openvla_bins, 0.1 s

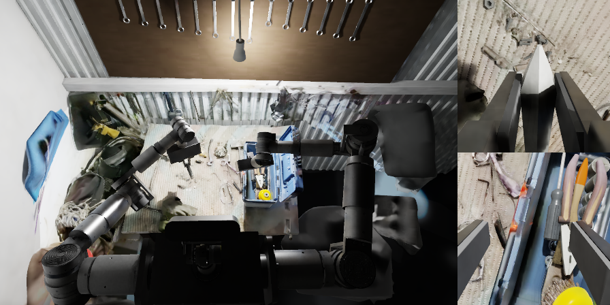R 97 64 1292, -9 15 98, 98 -17 12, 46. L -205 57 1357, 1 59 81, 91 -34 24, 17. Camera 1319, 1 -54 -84

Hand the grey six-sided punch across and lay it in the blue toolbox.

122 126 125 130 126 125 144 133 124 126 129 124 125 0
